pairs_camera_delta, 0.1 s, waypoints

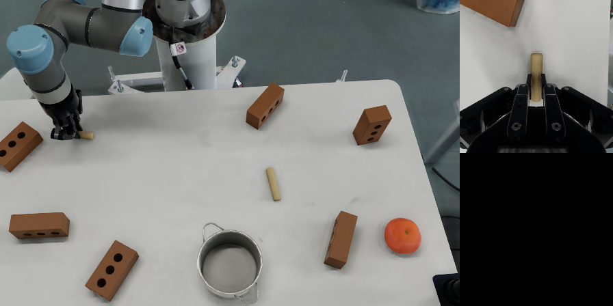R -361 -51 1099, -2 46 89, 17 -87 46, 16. Camera 973, 2 -47 -88

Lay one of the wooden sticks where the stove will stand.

position x=+0 y=-7 z=-13 rotation rx=+0.0 ry=+0.0 rz=+0.1 grip=-16
